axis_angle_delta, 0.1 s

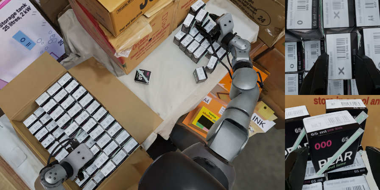R 242 -495 94, 94 -20 -26, -21 -98 0, 60. L 252 124 109, -15 -56 -82, -98 19 5, 24. Camera 155 -19 854, 12 -15 -98, -78 -63 0

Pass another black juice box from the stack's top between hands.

right position: 0.1 0.3 -0.3; rotation: -0.08 0.85 0.53 0.7; gripper: 6.1
left position: -0.1 -0.1 0.0; rotation: -0.43 -0.14 -0.89 0.4; gripper: 1.8
